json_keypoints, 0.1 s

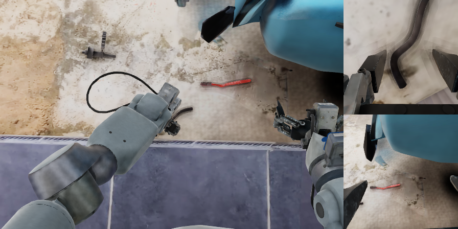R 408 -204 380, 79 12 -60, 14 -99 -2, 101. L 407 99 16, 15 -10 -98, -44 -90 2, 57. Camera 106 49 1338, 24 3 -97, 11 -99 0
{"right": {"points": [313.2, -218.5, 452.2, 399.5, -143.5, 381.4, 416.1, -263.7, 378.5]}, "left": {"points": [389.0, 110.2, 134.3, 389.7, 64.0, 17.0, 423.8, 133.2, 15.3]}}

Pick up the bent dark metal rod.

{"left": {"points": [388.7, 112.8, 129.1, 390.8, 71.9, 11.0, 422.2, 134.2, 10.7]}}
